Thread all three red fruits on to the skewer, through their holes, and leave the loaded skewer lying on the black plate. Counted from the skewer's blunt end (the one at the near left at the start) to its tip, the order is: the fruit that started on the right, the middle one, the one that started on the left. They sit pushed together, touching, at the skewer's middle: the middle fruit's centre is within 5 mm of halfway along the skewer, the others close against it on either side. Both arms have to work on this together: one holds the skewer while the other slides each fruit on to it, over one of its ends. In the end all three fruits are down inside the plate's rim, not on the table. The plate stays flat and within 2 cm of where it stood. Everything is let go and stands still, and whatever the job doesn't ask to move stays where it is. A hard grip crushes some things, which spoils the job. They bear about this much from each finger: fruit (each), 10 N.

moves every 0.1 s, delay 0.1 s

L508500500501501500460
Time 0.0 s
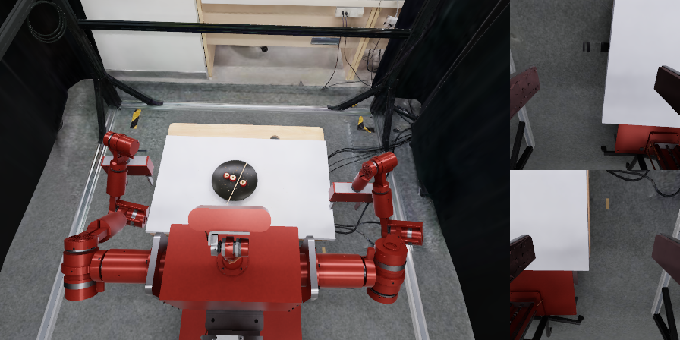C561 R595787365500600499600500498094e624757329 L389784390498600499600502500094e386757347

L517501502502502499460
L533502502504504499460
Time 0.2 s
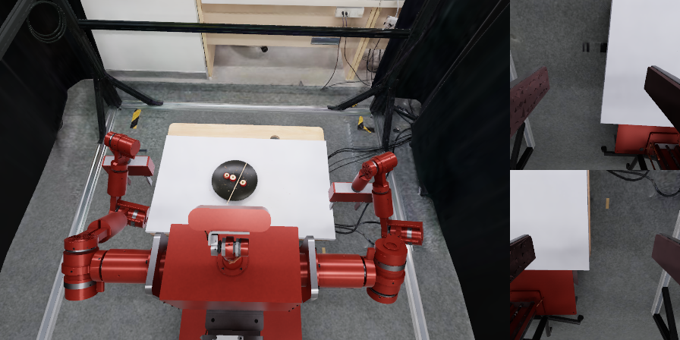C561 R595787365500600499600500498094e624757330 L391784390498600499600502499069e388757347

L546502502506505499470
L559503503507507498484
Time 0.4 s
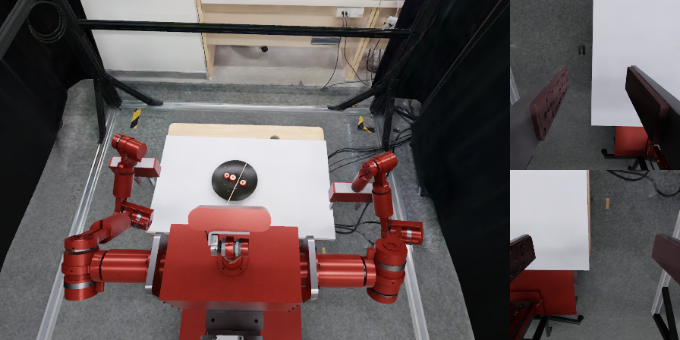C561 R595787365500600499600500498094e624757330 L399784390499600502600501496041e392758346

L566503503508508498494
L569503502508509498500
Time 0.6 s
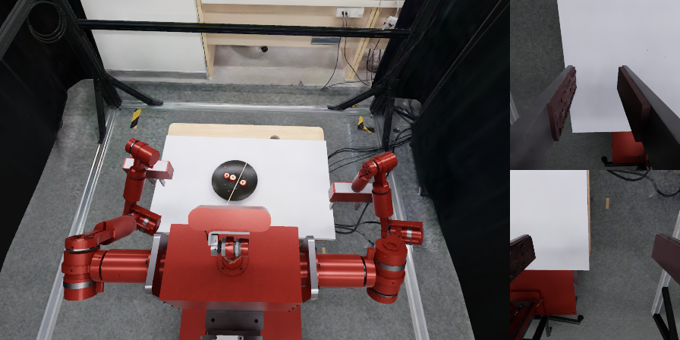C561 R595787365500600499600500498094e624757330 L412785391500600508600500490032e399760345

L569503502508509498500
L569503503508509498500e520501496
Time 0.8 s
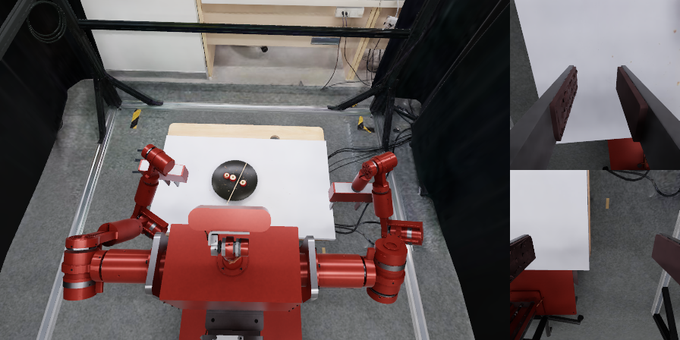C561 R595787365500600499600500498094e624757330 L427786391502599514599500483031e406761343

L569503503508508498500e516499499
L569503502508509498500
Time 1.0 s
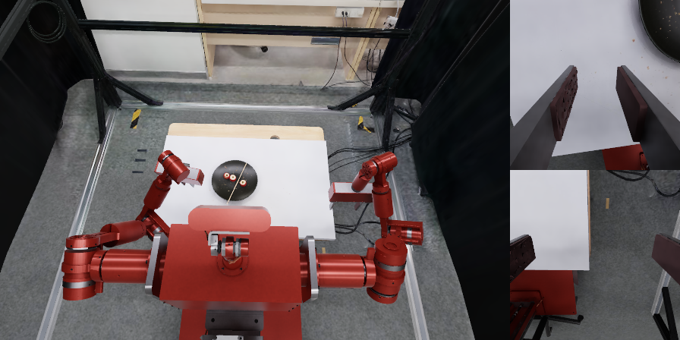C561 R595787365500600499600500498094e624757330 L442786391505598519597500477031e411761342

L570502502508509497500
L564504503508508498500
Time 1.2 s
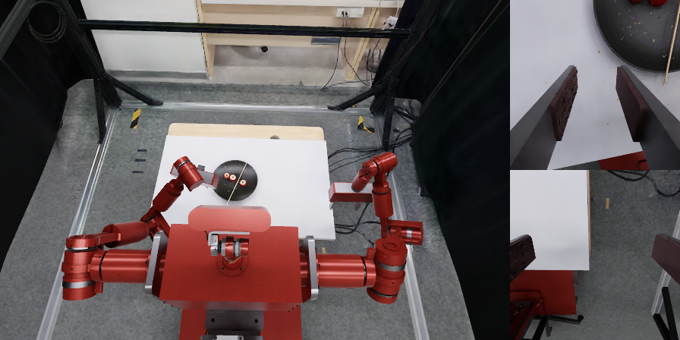C561 R595787365500600499600500498094e624757330 L457787391508597524595500470031e416761341

L558506504507507498500e513492505
L539512504504503498500e502494507
